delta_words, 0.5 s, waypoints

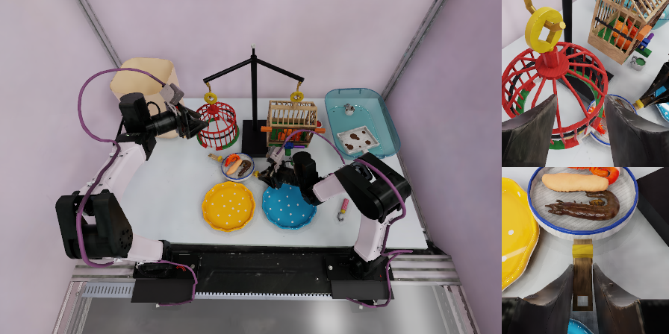R 18 801 441, -85 31 43, 47 7 88, 17. L -174 579 526, 81 17 57, 58 -6 -81, 45. Camera 849, -2 86 51, 100 3 0

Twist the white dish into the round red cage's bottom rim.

R left 62 up 29 away 59 tipaway 6 cw 17 tipleft 1 close 17 L left 16 up 6 away 35 tipaway 6 cw 5 tipright 2 open 1
